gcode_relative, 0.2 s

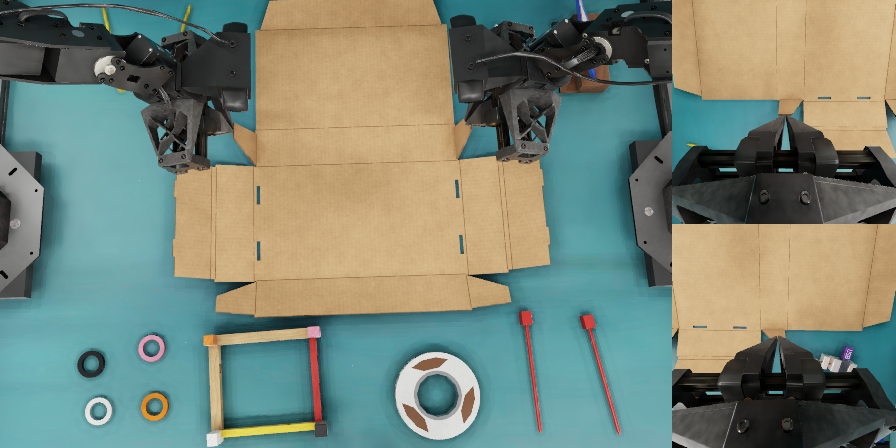R 112 -169 64, -1 39 -92, 100 2 0, 0. L 109 136 63, 1 -40 -92, -100 -2 -1, 0. Camera -166 4 766, 21 0 -98, -2 -100 0

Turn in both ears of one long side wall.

T1 G91 G1 X-14.6 Y-10.4 Z31.8 A-0.1 B0.1 C-0.3 S0.0
T2 G91 G1 X-15.2 Y9.5 Z32.1 A0.1 B0.1 C0.3 S0.0
